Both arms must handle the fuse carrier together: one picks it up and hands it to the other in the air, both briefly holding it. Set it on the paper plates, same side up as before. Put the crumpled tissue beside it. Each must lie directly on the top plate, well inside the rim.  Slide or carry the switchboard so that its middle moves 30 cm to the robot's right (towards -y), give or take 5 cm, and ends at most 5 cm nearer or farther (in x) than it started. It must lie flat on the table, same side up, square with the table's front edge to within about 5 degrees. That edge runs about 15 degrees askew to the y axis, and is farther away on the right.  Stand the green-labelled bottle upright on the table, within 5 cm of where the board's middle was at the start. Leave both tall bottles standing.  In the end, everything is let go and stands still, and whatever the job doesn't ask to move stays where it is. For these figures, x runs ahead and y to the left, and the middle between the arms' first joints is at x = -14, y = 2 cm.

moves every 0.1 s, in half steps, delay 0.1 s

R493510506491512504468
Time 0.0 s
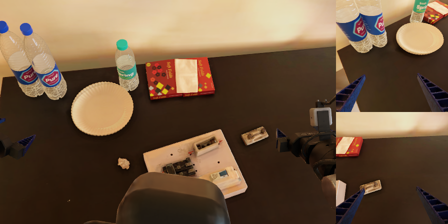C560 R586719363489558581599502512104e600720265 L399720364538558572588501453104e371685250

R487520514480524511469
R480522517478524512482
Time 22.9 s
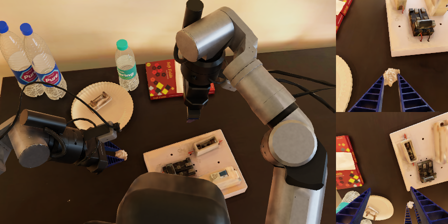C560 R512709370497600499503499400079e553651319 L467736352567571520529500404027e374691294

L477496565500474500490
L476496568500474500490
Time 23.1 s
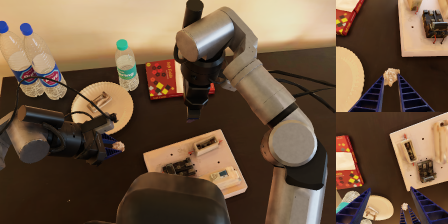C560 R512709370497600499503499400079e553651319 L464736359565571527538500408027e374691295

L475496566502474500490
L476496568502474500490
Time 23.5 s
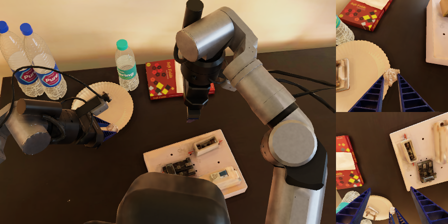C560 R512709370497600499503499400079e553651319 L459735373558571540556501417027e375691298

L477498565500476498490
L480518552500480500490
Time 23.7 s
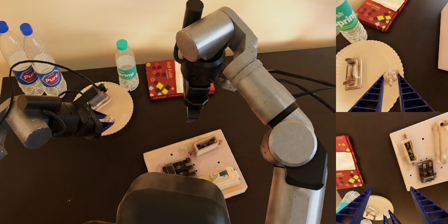C560 R512709370497600499503499400079e553651319 L456735380555571545563500422027e377691300

L485538539500484500490
L494540518498492500490
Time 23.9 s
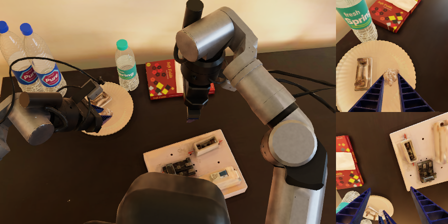C560 R512709370497600499503499400079e553651319 L455739385552571548568501426027e378693302

L499530504
L500514502500500498515
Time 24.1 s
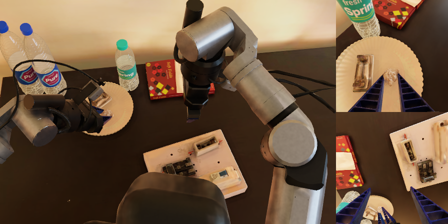C560 R512709370497600499503499400079e553651319 L455741385551571549568501427027e378695302

L500508500500500498515
L500502500500500500512
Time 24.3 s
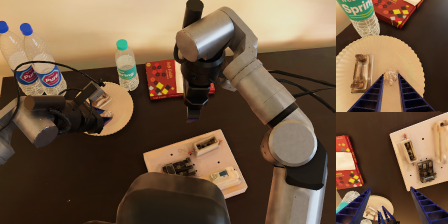C560 R512709370497600499503499400079e553651319 L455742385552571548568500427039e378696302

hold
hold
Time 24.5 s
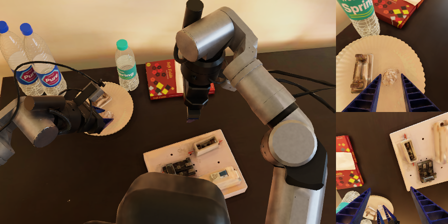C560 R512709370497600499503499400079e553651319 L454742385552571548568500427041e378696302

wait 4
R496506483500498500500 L500470500
R494512467500496500500 L500440500
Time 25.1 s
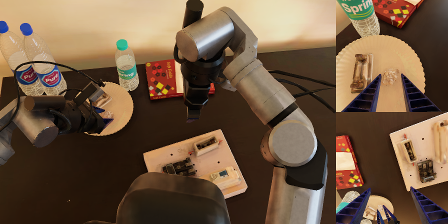C560 R512709369497600500503500400079e555651318 L454741384551571547568499427041e378694302

R491516457498492500500 L501422506
R493512471498494500500 L501448504
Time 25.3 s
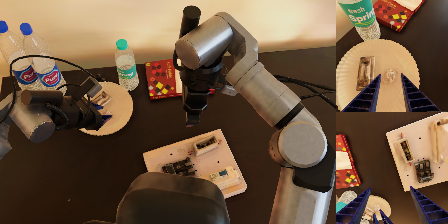C560 R512711365497600500505500400079e558651318 L455733385551571548568500427041e378691303

R492516461500494500500 L504472526505498497540
R490522441500492500500 L507482546507496494540
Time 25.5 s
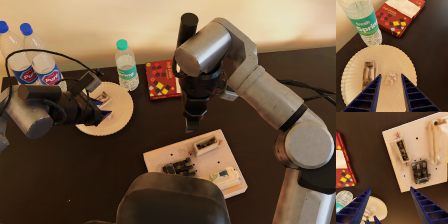C560 R511712362497600500506500400079e561651317 L455730387552570549569501427056e379691305

R487526431498488499500 L509482553508496492540
R486526435498488499500 L509482551508496492529
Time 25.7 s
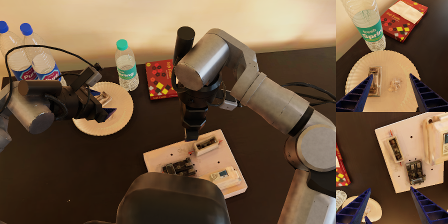C560 R510715355498600499510500400079e565650316 L456728392553567552569501428087e380692307

R492516459500492500500 L504490532503496495516
R494512467 L503490528503498495505
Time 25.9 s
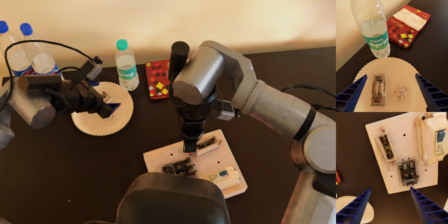C560 R509717350498600499513500401079e567650315 L457727396554565554570501429102e382693308

R493514465500496500500 L503490530503498495500
R493514465498494499500 L505492528503496495500
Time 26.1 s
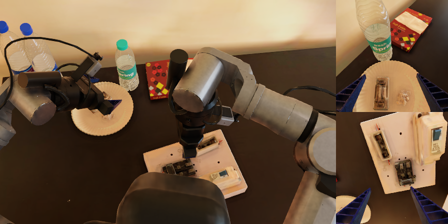C560 R508718347498600500514500401079e569650315 L457726399554564555571500429102e383694310

R495510472498494500500 L504492524
R496506484e507512502 L503496512
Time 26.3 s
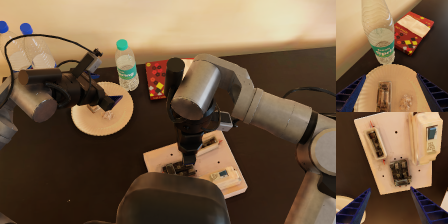C560 R508719344498600499516499401079e570651314 L457725402554563556572500430102e384694311

R498504490500496500500e503514503 L502496508505498497500
R498504490500492498500 L500498508509496494500
